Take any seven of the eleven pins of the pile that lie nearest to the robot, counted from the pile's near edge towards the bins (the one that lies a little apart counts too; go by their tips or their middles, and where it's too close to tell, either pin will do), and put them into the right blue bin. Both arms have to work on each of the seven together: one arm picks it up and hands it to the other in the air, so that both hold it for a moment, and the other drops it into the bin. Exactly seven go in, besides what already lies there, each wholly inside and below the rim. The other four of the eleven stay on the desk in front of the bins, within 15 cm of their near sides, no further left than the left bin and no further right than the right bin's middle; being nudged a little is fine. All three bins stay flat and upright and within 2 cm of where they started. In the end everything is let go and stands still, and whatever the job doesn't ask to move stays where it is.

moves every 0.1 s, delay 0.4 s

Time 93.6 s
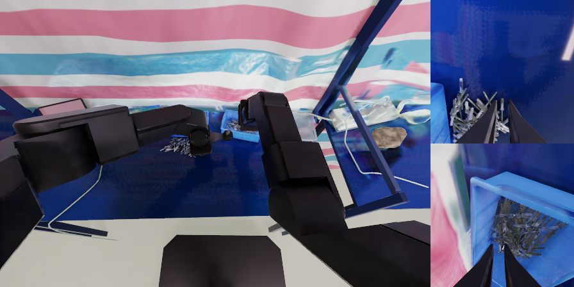C560 R526643363488589543500544410012e551594273 L487653333501600499512499401014e428565301

R498502497 L502502500
R498502497 L502502500
R500498497 L502502500
R502494497 L502502500
R504490498 L502502499
R506489499 L502502499
R508486497502498501513 L509501500
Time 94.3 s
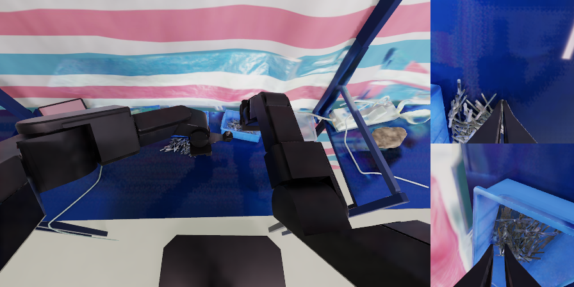C560 R527643363489589543500544410012e553594273 L487654333500600499512499401002e429565301

R510483494504496501513e522504492 L516499502
R513478488508493501507e532508484 L522499502
R516476482509491500500 L526499503
R508477471511489502500 L522493501499496496499
R500500500500500500500 L500500500500500500499 B500500500
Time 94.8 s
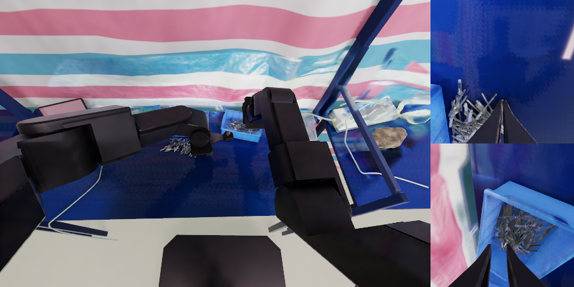C560 R528638362487589543502544410021e555595272 L487654333499600500512500401002e429565301

R500500500500500500500 L500500500500500500499
R491494502501498504500
R494489499504498501500 L503498500
R500500497 L502499500
R500503496 L502499500
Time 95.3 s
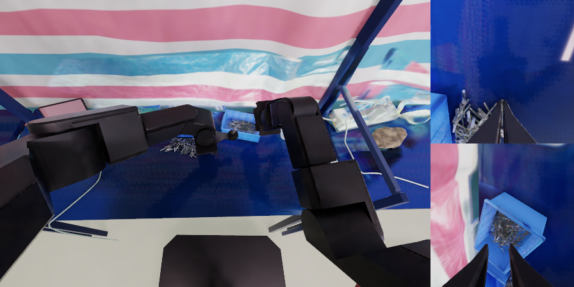C560 R536633354484585550511551415025e567598264 L491653333499600499514500401002e432566301

R499502496
R500503496
R492503485503495501500 L505495500
R485503474506492502500 L508491501
R494501454509488502500 L507487502499496497499
R503495445512485503500 L509483502498492494499
R504490438515483502500 L505476499497486492499
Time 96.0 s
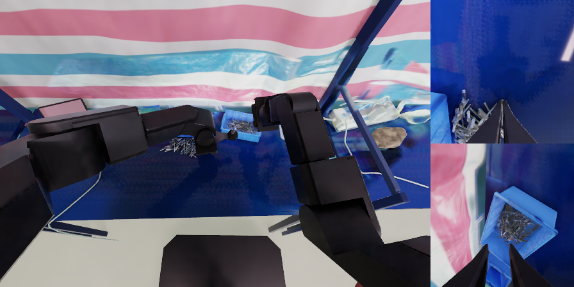C560 R533630356480584551511554416025e568598264 L491653333498600499515500401002e432566301

R492489435516481502500 L497474495496481491499
R464493439516479504500 L490476490496480490499
R450499446515480503500e509500461 L490477486495480489499
R440504456514480504500e495503477 L489479483495481489499
R434506460513481506500 L487481482496481489499
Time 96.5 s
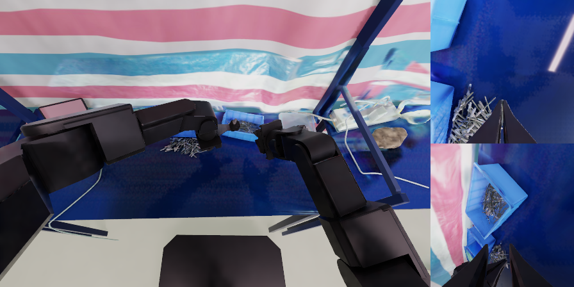C560 R532630335464571561527570434025e583601244 L494646333506600495532493406002e429566299

R433513468512481504500 L485484480496480489499
R432519472511481503500 L483486479495480489499
R435520482510484502500 L484488480496483490499
R439517493509486502500 L485489484497484492499
R454512507505492502500 L492498490498492495499
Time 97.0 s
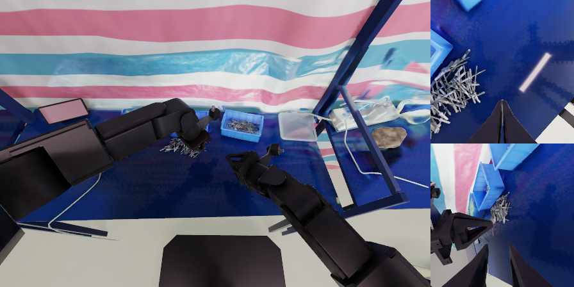C560 R506628315439549563540587472025e588601230 L488637327527596491564475427002e413570288

R468513513e468506515 L499507496
R480509511e476504507 L500507501
R486504509 L498505501
R493499507 L499503500
R495496506 L500502500
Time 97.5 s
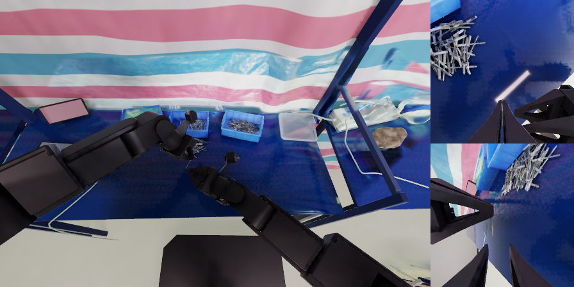C560 R479636309424538553542591496025e578603238 L482634319542591494576461447002e402573275

R494494504 L500502500
R494494504 L500502500
R494494504
R494494504
R495494504
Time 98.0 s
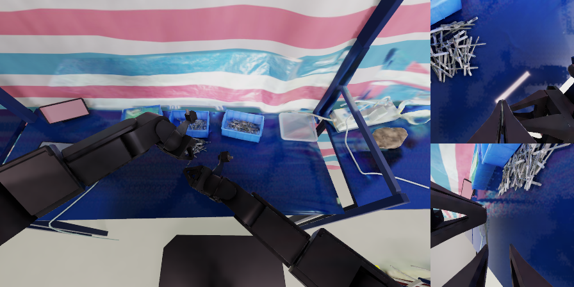C560 R476639311424539552542590494025e573604239 L482635320542591494575461447002e402573275

R496495504
R498497502
R499498501
R499498501
R499498501
R499498501
R499498502
R499498501
R499498501
hold
R499498501
R499498501
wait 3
R502497505
R504494510
R503495509500500500489
R502497503500501500489
R500499498500500500494
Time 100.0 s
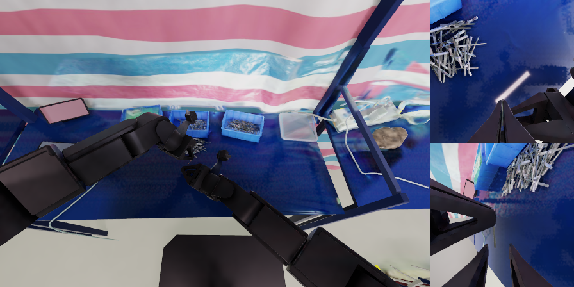C560 R475638312424537553541591495025e572604240 L482635320542591494576461447002e402573275

R500499497
R500500496
R500500497
R500500497499500501486
R500500497499500501486
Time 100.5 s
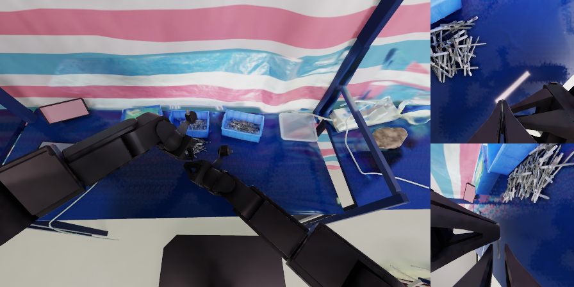C560 R476636315425538554542591495013e572604242 L482635320542591494576461447002e402573275

R500500497
R500500497
R500500497
R500500497
R500500498
hold
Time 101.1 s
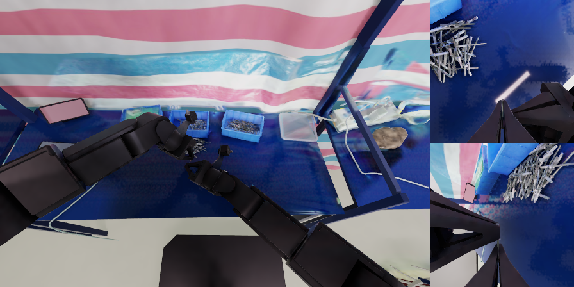C560 R476636315425538554542591495000e572604242 L482635320542591494576461447002e402573275

L500500500500500500514
L500500500500500500513
L500500500500500500510
R501502498
R501502498
R501502498
R501502498 L496492501
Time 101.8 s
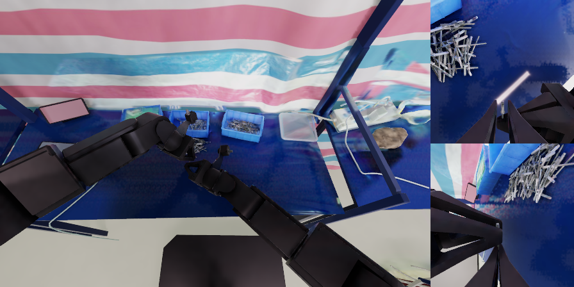C560 R476636315424537554541591495000e572604242 L482635320542591494576461447013e402573275

R501503498 L493484501
R512497497499501499500 L483476501
R524493496498502499500 L475470500
R538488509492510498500 L449473498503499500500
R549490523485518495500 L434477494
R544482536486521497500 L432487492502498502500
R537479541487521498500e480503505 L445494491
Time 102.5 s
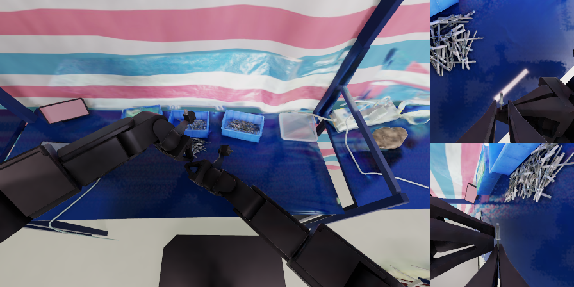C560 R477634314424537554540591494000e572604241 L479632318542590491575460448014e399571273

R531484545486521498500e470503516 L476495494
R526480553487522499500 L490497499
R528485556487522498500 L497496501
R529493554486522497500 L497496500
R527506550483521497500 L497496500
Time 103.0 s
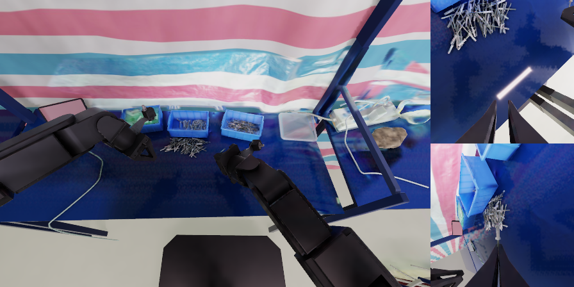C560 R499635323446560559541580457000e574604237 L454625315542591493576462447014e383558263

R525512549482521497500 L497497500
R522522545482521497500 L496497501
R518532539482520498500 L497497500
R509536520487511499500 L497496500
R501533506493502500500e507492517 L497496500
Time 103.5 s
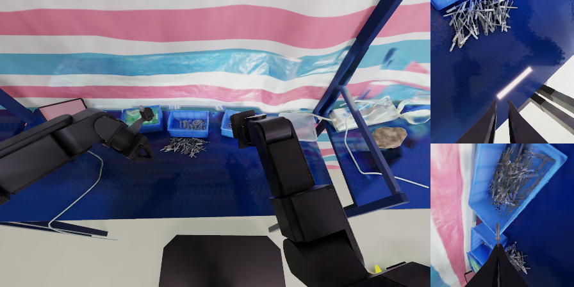C560 R516631346473578557521562425000e557603254 L453625315541591494576462447014e382558263

R501522498496499498500e511498506 L497497500
R508513497497498496500 L497497501
R509503501 L497497500
R507501502 L497496500
R506500503 L497496500
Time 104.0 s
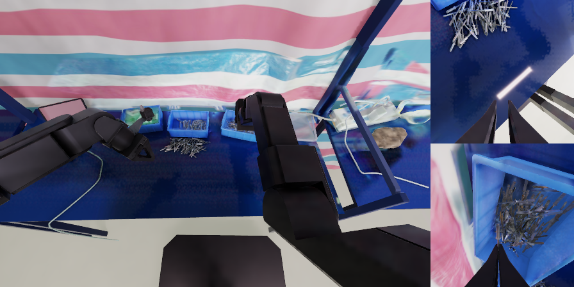C560 R522642362486588545499545411000e548595271 L453625315542591494576462447014e382558263

R506500502 L497497500
R506500503 L497497500
R506500503 L497497500
R506500503 L497497500
R507500503 L497497500
R506500502 L496497500
R506500503 L497498500
R506500503 L499498500
R506500503
R506500502
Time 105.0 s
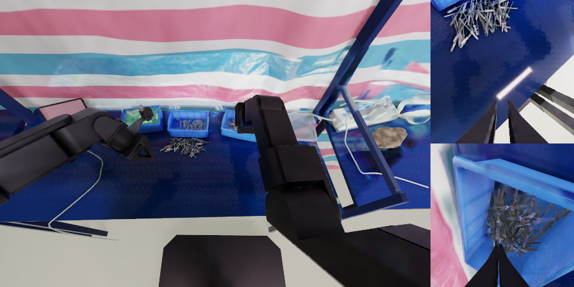C560 R522644361487589543500544410000e549595271 L453625315542591494576462447014e382558263

R506500502
R506500503
R506500503
R506500503
R506500502
R506500502
R506500503
R505500503
R505500502
R504500502
R504500503
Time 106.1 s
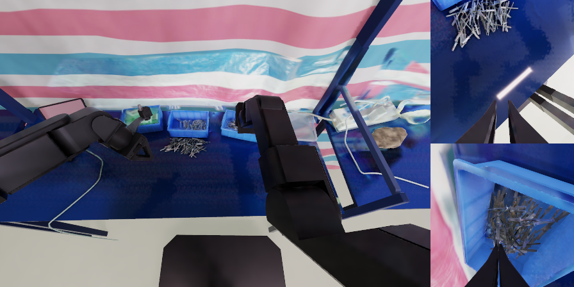C560 R523644361487589543500544410000e549595271 L452624315542591494576462447014e382557262

R504500503500500498514
R504500502500500498514
R504499502500500498510
R504499503
R503499503
R503499503
R504488502
R504478501
R507462500509493501500
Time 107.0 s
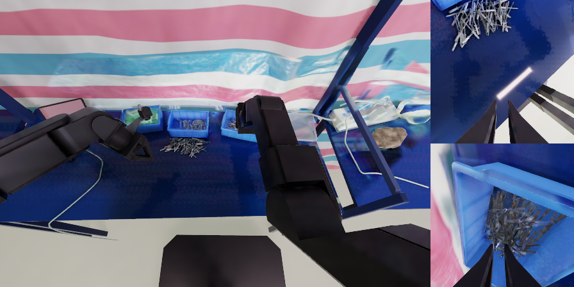C560 R523645361488589543500543410013e549595271 L452624315542591494576462447014e382557262

R508454495515487503500
R522465480517485500500
R526479468515484500500
R522489468512486500500
R518492474511489500500
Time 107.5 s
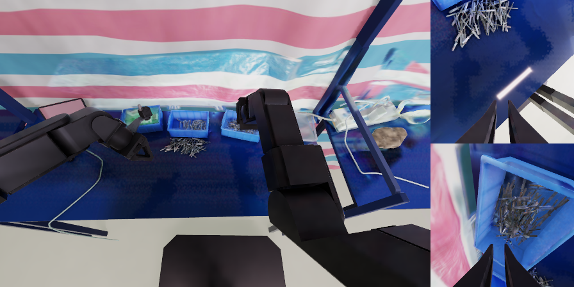C560 R523635360482587546505548412013e553596270 L452624315542591494576462447014e382557262

R506495486506494500500
R502500492
R497499498
R497499499
R497499499e504499501
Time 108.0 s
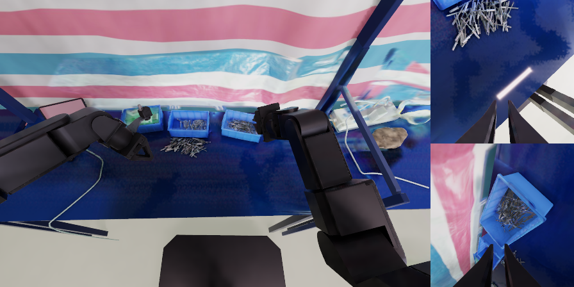C560 R532626349469575558522565427013e575600256 L452624315542591494576462447014e382557262

R497500499
hold
R503500500
R503500500
R503500500
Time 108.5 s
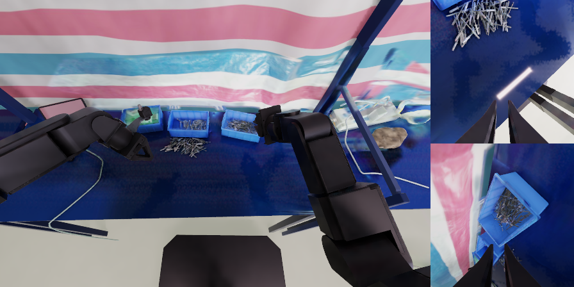C560 R532626347468575558522566428013e577600254 L452624315542591494576462447014e382557262

R502499501
R502499501
hold
hold
hold
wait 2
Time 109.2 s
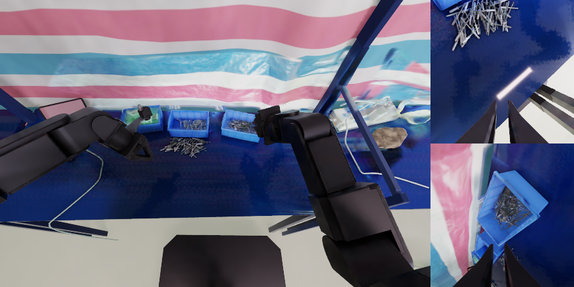C560 R532627347468575558523565428013e577600254 L452624315542591494576462447014e382557262

hold
hold
hold
hold
hold
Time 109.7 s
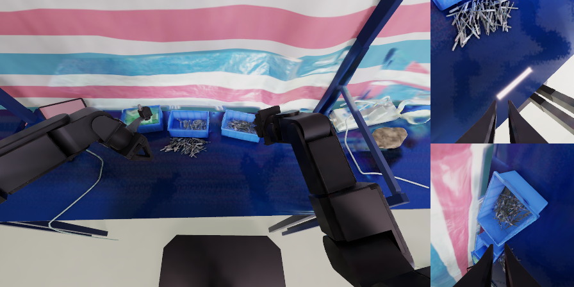C560 R532627347468575558523565428013e577600254 L452624315542591494576462447014e382557262

hold
hold
hold
hold
hold
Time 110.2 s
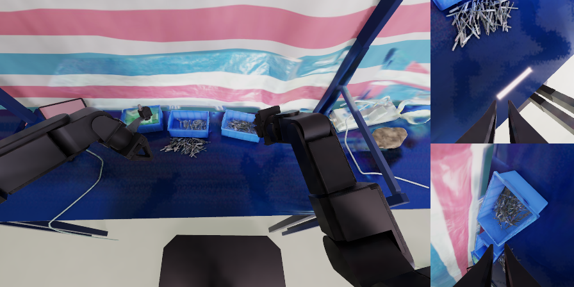C560 R532627347468575558523565428013e577600254 L452624315542591494576462447014e382557262

done
